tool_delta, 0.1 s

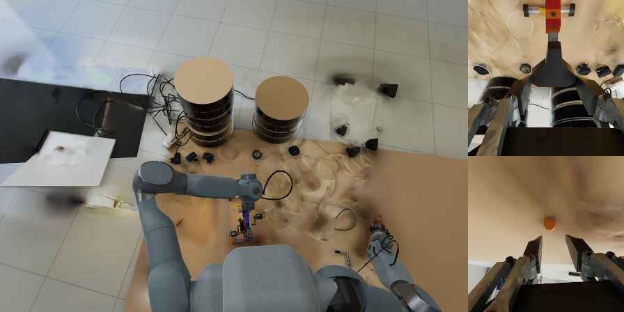R 772 1462 237, 44 72 54, -86 15 50, 33. L 41 1217 396, -4 91 41, -100 0 -9, 55. Camera 1517, 0 92 40, 100 0 0

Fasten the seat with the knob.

R505494516495499510499 L500500500500500500459
